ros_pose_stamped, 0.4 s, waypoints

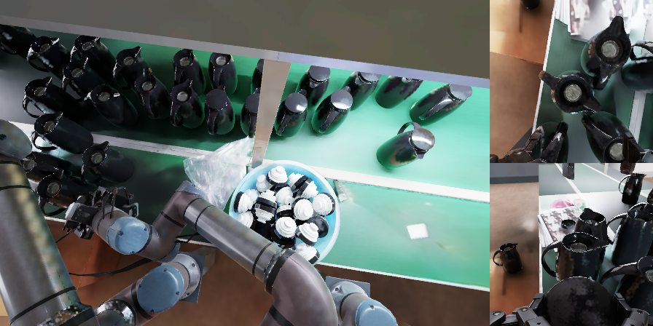R 191 580 232, 15 77 -62, 98 -20 -1, 78. L 248 707 334, 0 0 -100, 99 16 0, 87. Camera 199 93 1001, 25 4 -97, 15 -99 0
right_pose: {position: {x: 0.1910, y: 0.5796, z: 0.2321}, orientation: {x: -0.699, y: -0.566, z: -0.335, w: 0.280}}
right_gripper: {position: 0.0777}
left_pose: {position: {x: 0.2476, y: 0.7069, z: 0.3344}, orientation: {x: 0.648, y: 0.762, z: -0.001, w: 0.002}}
left_gripper: {position: 0.0868}

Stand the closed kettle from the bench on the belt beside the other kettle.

right_pose: {position: {x: 0.2120, y: 0.5355, z: 0.2844}, orientation: {x: -0.699, y: -0.566, z: -0.336, w: 0.280}}
right_gripper: {position: 0.0602}
left_pose: {position: {x: 0.2476, y: 0.7069, z: 0.3343}, orientation: {x: 0.648, y: 0.762, z: -0.002, w: 0.002}}
left_gripper: {position: 0.0876}
